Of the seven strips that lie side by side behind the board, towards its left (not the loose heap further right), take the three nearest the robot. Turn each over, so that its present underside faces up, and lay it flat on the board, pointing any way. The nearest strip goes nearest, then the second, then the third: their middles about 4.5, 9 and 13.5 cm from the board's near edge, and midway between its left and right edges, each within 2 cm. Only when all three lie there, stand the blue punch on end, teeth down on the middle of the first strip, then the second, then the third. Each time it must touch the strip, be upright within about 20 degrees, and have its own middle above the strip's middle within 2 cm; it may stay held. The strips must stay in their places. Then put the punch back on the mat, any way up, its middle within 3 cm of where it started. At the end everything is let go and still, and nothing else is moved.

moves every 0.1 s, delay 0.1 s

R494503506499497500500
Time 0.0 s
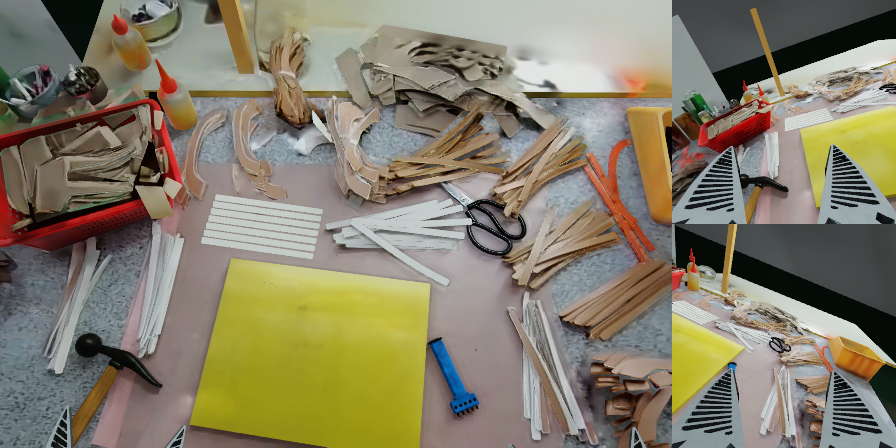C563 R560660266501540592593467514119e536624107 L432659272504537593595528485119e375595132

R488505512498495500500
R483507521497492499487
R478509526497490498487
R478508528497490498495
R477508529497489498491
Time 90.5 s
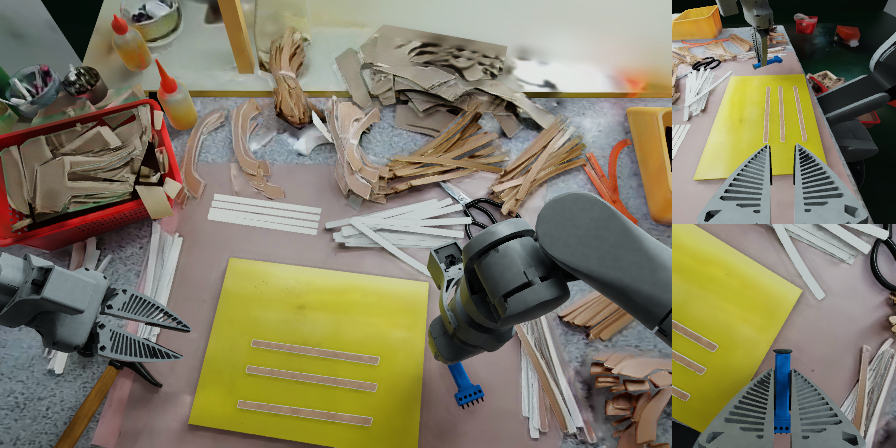C563 R534700297498600495593503538019e585599244 L438677297569571486482498402031e387572237

R499501510
R500501507
R501502504
R501503502e500486503
R500504502e499484503
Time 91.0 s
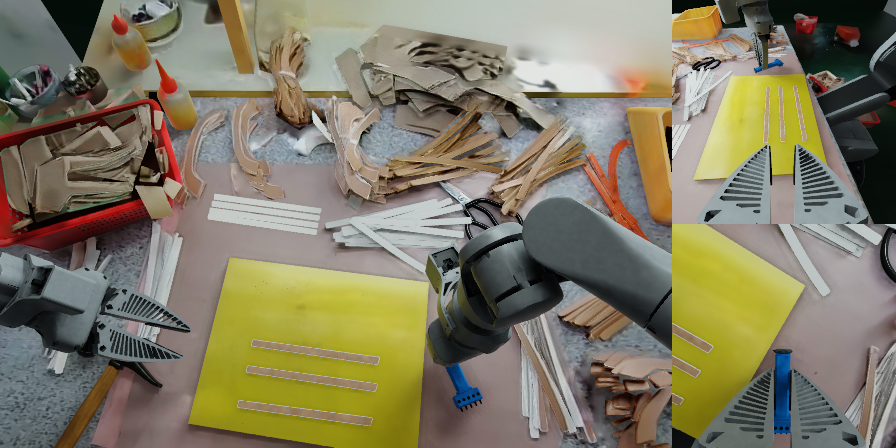C563 R534701298498600496593503538019e584596245 L438677297569571486482498402031e387572237

R498496510
R499499507
R501503504
R501502503e499493502
R501501502501500499514e499492502
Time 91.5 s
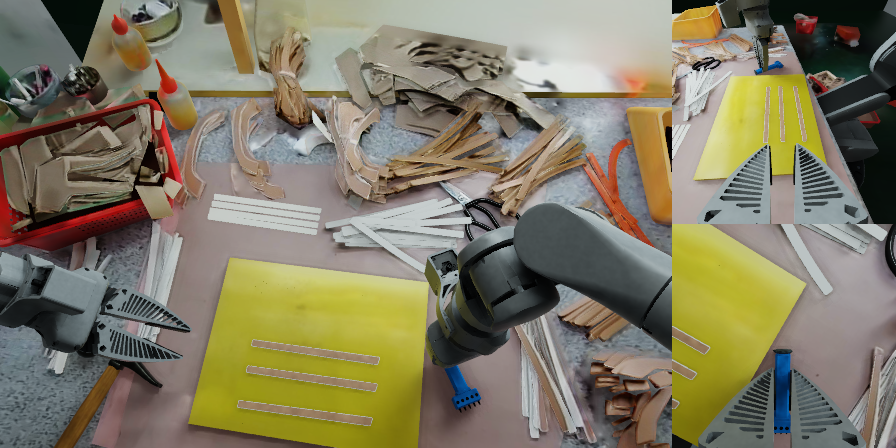C563 R534703298498600496593503538019e584593246 L438677297569571486482498402031e387572237

R499496507502500499512
R499497504501500500508
R500498503
R501498503
R501499503
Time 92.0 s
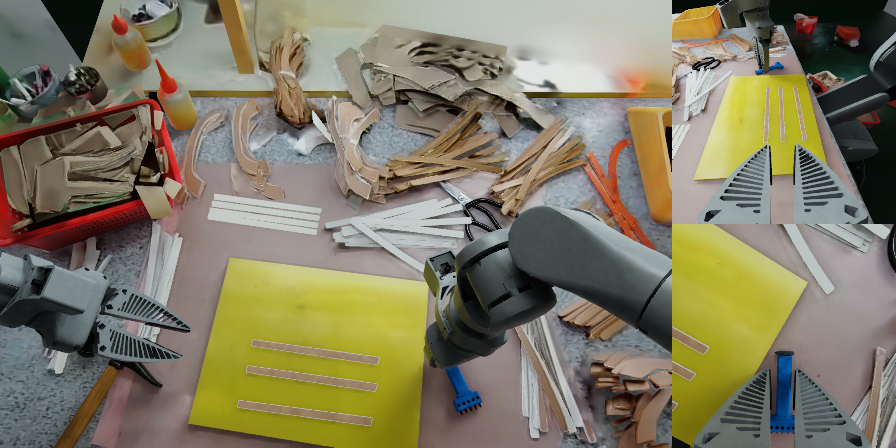C563 R533703299499600497593502538030e583592247 L438677297569571486482498402031e387572237

R501499502
hold
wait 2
R500494500
R500488500
R502474495502500502500
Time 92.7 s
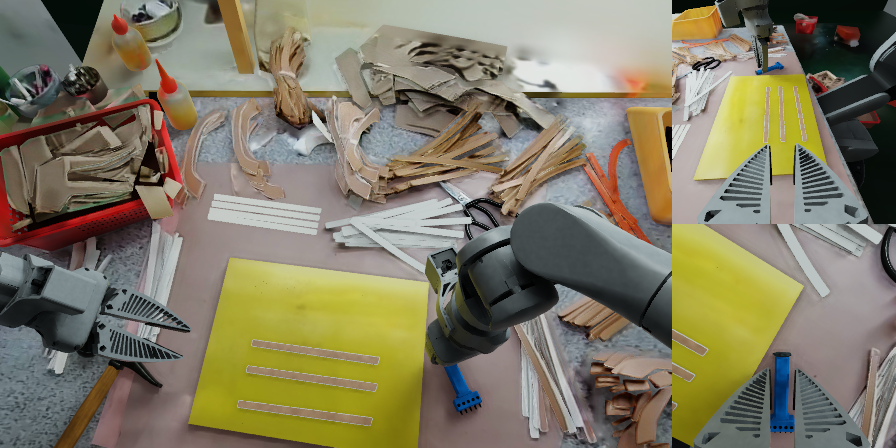C563 R534701300499600498593502537030e585590245 L438677297569571486482498402031e387572237

R506464490504500503500
R512460485508500506500
R516461480511499508500e559478455
R516465482510500508500e552485453
R512469486509500508500
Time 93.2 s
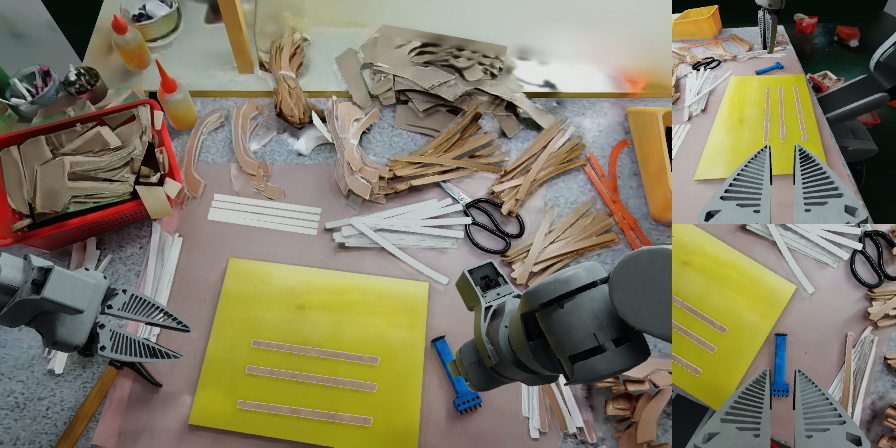C563 R538685292491599509592504539030e602582234 L438677297569571486482498402031e387572237

R508480491506500506500
R504486494504500504500
R501492498
R499496500
R498497502
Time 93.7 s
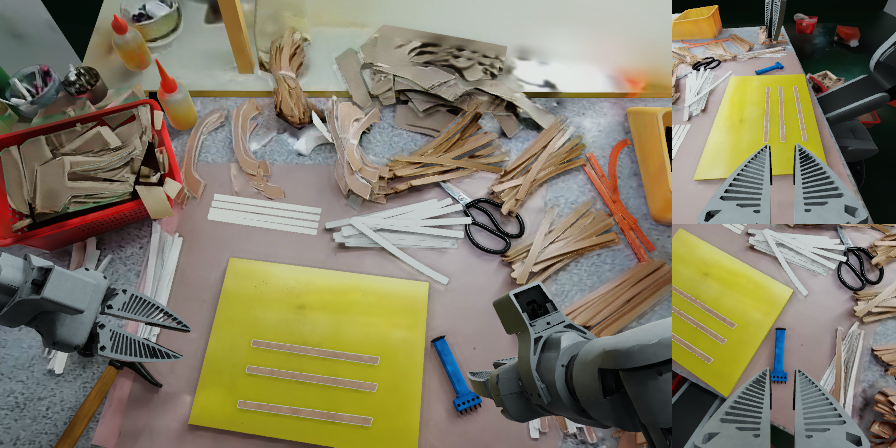C563 R542678288485597517591507540030e613581221 L438677297569571486482498402031e387572237

R498498502
R498498502
R498498502
R499499501
hold
hold
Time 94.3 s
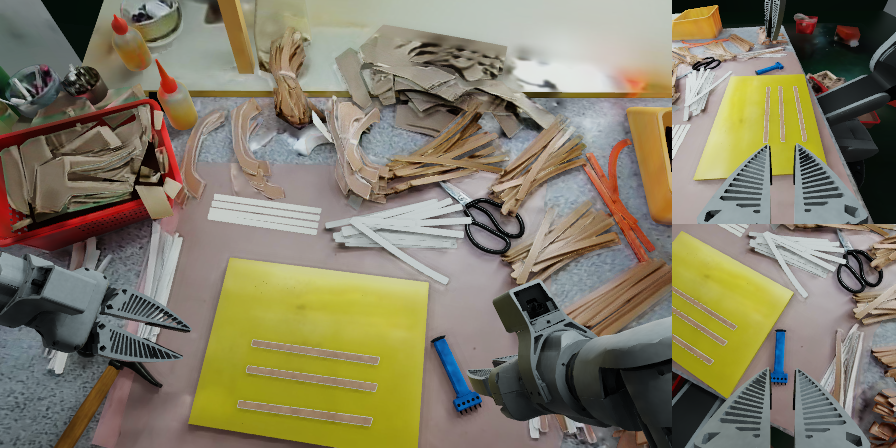C563 R542678288485597517591507540030e613581220 L438677297569571486482498402031e387572237

hold
hold
hold
hold
hold
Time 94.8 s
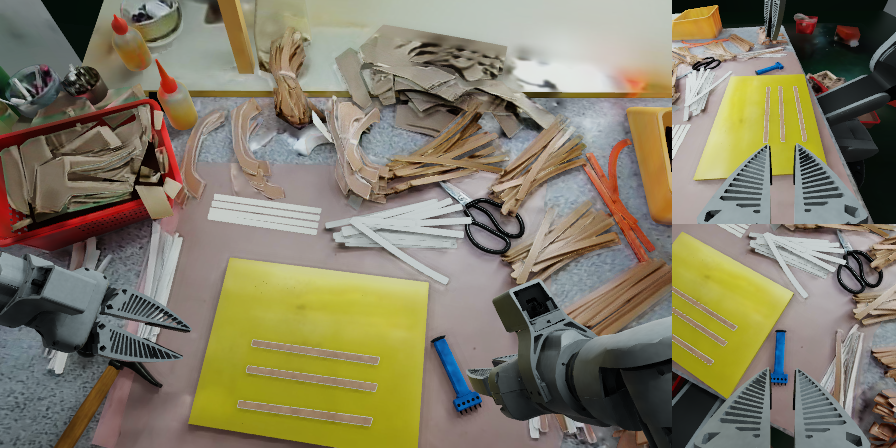C563 R541678289485597518591507540030e613581220 L438677297569571486482498402031e387572237

hold
hold
hold
hold
hold
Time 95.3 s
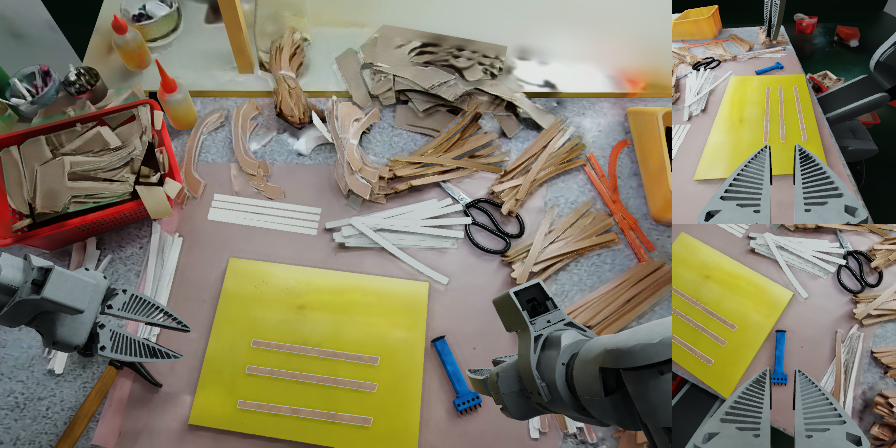C563 R541678289485597518591507540030e613581220 L438677297569571486482498402031e387572237

done
